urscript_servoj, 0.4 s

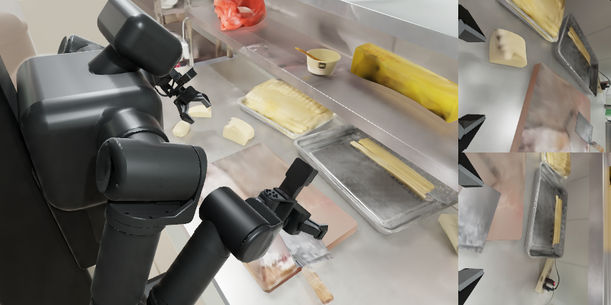R joints 21 -9 -9 -161 -20 80 -1, 356 -216 192, 79 15 -59, 17 -99 -1, 107. L joints 30 53 24 -102 16 6 -60, 362 409 115, 45 -58 -67, -85 -50 -14, 102. Camera -68 -596 818, 37 68 -63, 88 -47 0
servoj([0.3739, -0.1627, -0.1516, -2.8037, -0.3475, 1.4049, -0.0197]) # right
rq_move(0) # right
servoj([0.5246, 0.9330, 0.4229, -1.7720, 0.2739, 0.0982, -1.0464]) # left
rq_move(11) # left

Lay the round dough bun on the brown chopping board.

servoj([0.4676, 1.0311, 0.3485, -1.5634, 0.2311, -0.1105, -1.1845]) # left
